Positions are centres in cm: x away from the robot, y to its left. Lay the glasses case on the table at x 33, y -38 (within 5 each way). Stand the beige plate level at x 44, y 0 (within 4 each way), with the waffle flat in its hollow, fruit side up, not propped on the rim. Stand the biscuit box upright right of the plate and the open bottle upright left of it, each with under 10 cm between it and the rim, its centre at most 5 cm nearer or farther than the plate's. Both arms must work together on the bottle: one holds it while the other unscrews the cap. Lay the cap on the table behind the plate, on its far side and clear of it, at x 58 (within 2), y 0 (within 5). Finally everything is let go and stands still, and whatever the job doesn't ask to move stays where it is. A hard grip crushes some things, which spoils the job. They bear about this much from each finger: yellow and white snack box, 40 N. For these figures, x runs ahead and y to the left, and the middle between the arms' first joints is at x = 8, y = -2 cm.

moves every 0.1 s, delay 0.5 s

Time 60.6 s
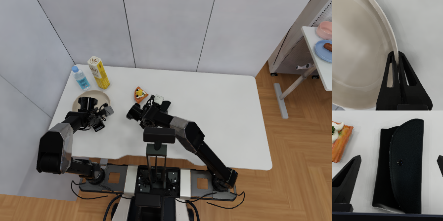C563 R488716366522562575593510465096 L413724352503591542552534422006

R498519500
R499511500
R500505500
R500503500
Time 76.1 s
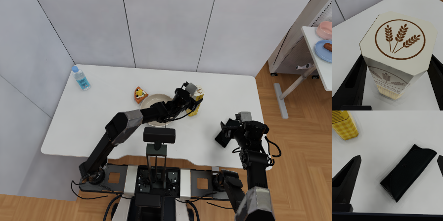C563 R575691336497558582600500503096 L536693375564537567572500431081

L500504499
L500503499
L500501500
hold
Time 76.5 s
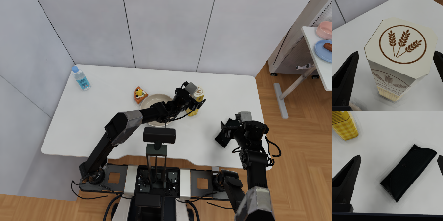C563 R575691336497558582600500503096 L537691375564536568572500431096

hold
hold
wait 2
L492498491
L484496483499499500500
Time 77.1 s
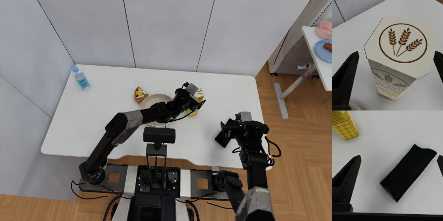C563 R575691336497558582600500503096 L537692374564537567572500431096

L466494476495495501500
L451488475492491501500
L440491489487483503500
L436496503484476503500
L437502516485472502500
L438509523486471502500
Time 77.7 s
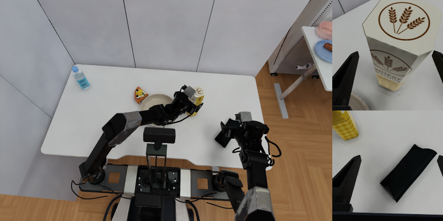C563 R575691336497558582600500503096 L532695371562541567574500433096

L441513527489471502500
L442515529491470501500
L443519529492470501500
L443520530493470501500
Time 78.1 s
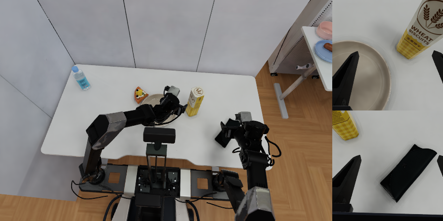C563 R575691336497558582600500503096 L510696368540558571589492456096

L445520531496470500500
L446520530499470499500
L456518524500476500500
L466514519500481500500
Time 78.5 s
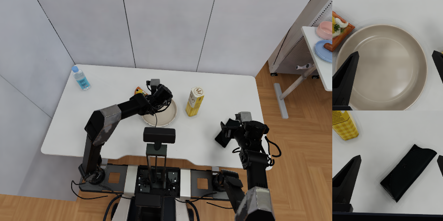C563 R575691336497558582600500503096 L487701378509570571599488499096

L482508510500490500500
L493504505
L498500502
hold
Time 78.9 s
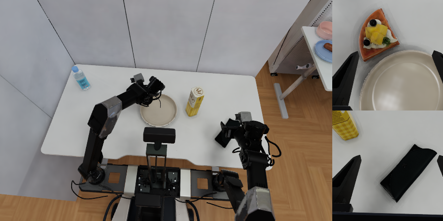C563 R575691336497558582600500503096 L467708389482573566591487540096

hold
hold
hold
L498513507496500502500
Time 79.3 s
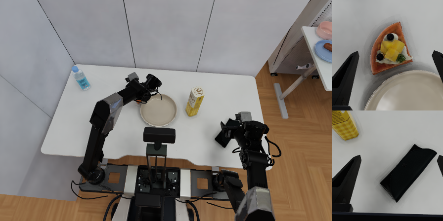C563 R575691336497558582600500503096 L460711393474573563585487551096

L496527513492499504500
L496544515490499504500
L497556514489499505500
L498549509492499503500
L500538505496500502500
L500520501499500501460
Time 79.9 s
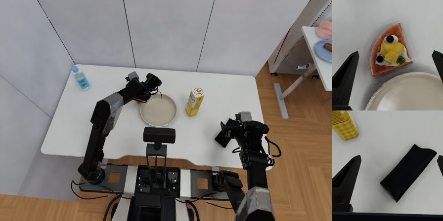C563 R575691336497558582600500503096 L460713395472574562585489551096

L500506499499500500460
L501500500500500499460
L500500500500500499460
L500500500500500500460
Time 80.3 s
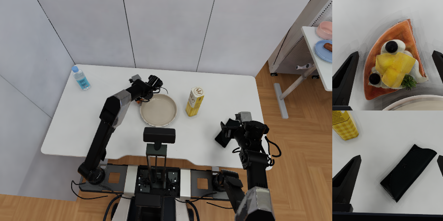C563 R575691336497558582600500503096 L459730399468578553585499552096

L500499500500500500460
L500490500
L500480500
L501476501
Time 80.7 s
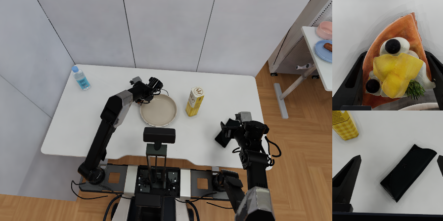C563 R575691336497558582600500503096 L459733399467579552585501552071

L501477502
L501487501
L501495501
hold
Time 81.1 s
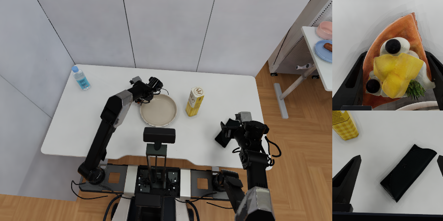C563 R575691336497558582600500503096 L459731399467579552585502552071

hold
L507493494500503500490
L513485489500507500490
L529480479500512500490
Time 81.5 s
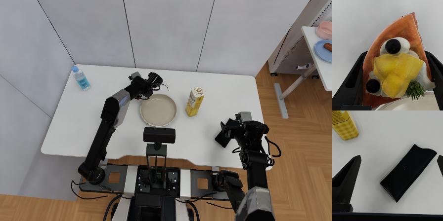C563 R575691336497558582600500503096 L459724400468579553585500552071

L540476470501514499490
L549486464501513499490
L550495462501511499490
L547508462500509500490
L543517464500507501490
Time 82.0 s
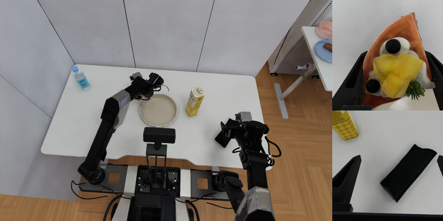C563 R575691336497558582600500503096 L462722397470579554588501548071

L531527473499504501490
L521532481499503501490
L510528490
L504521495
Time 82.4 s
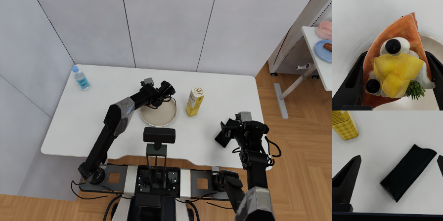C563 R575691336497558582600500503096 L479717383481579559594498534071

L502511498500501501527
L501503499500500501527
L501500499500500500522
L502500499
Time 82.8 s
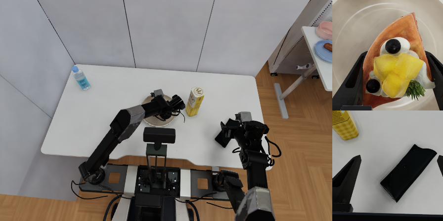C563 R575691336497558582600500503096 L490727374483579559596499529071

hold
hold
hold
hold
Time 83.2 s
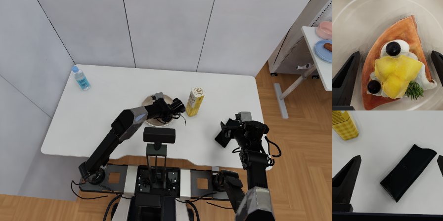C563 R575691336497558582600500503096 L490731373482579558596500529094

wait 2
L499487502
L498475504
L484463514503500500500
L470456522505500500500
L450460527506497501500
L441467528507496501500
L433477522506495503500
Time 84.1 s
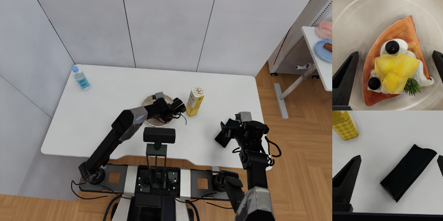C563 R575691336497558582600500503096 L490728373482579558596501528096

L430483517506494504500
L428488513505493504500
L428491511505492504500
L427494509507491503500
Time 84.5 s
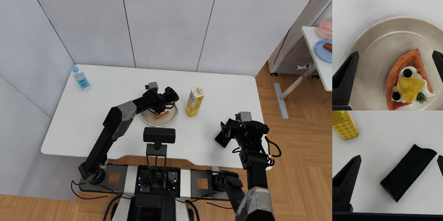C563 R575691336497558582600500503096 L479715381481576563596502527096

L428496508509490502500
L427497505512488502500
L427496505514488501500
L427497504514488503500
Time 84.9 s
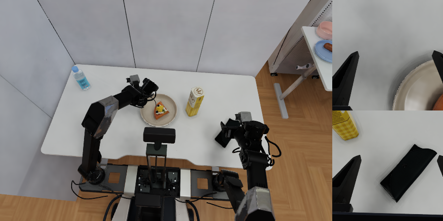C563 R575691336497558582600500503096 L454711389473570566594506533096

L427498504515488504500
L429500503513489506500
L430501501512490508500
L442501500509492507500
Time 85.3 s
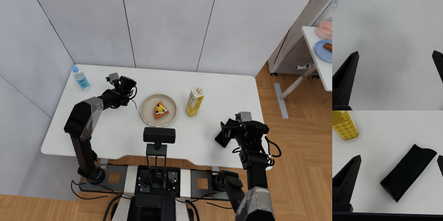C563 R575691336497558582600500503096 L427710395462559571589504545096

L452504498505493506500
L473505498502496504500
L489505498
L497504499
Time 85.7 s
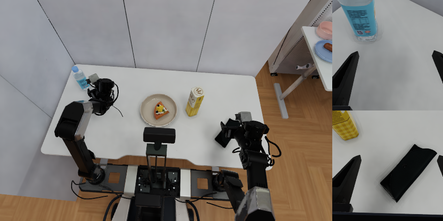C563 R575691336497558582600500503096 L401708398449540576583499556096

L498501499
hold
hold
hold
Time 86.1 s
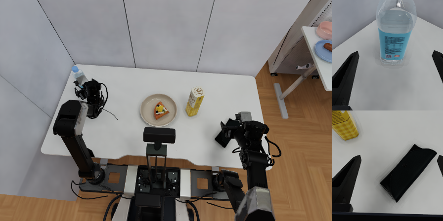C563 R575691336497558582600500503096 L386708399441530575578500562096

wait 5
L494505509503500503500
L489511518507500505500
L479521528506499505500
L473528534503499505500
L475522530501499503500
L480517523
L490509512499499500460
